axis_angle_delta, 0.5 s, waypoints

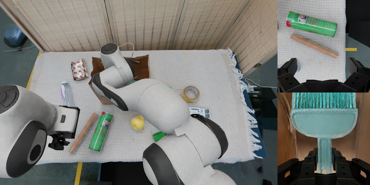R 629 118 90, -1 0 -100, -100 -8 1, 23. L 325 253 308, 0 1 -100, -100 -1 0, 85. Camera 233 -19 903, 40 2 -91, 5 -100 0

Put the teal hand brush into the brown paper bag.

right position: 0.0 -0.1 -1.5; rotation: -0.33 -0.93 -0.15 0.3; gripper: 0.4
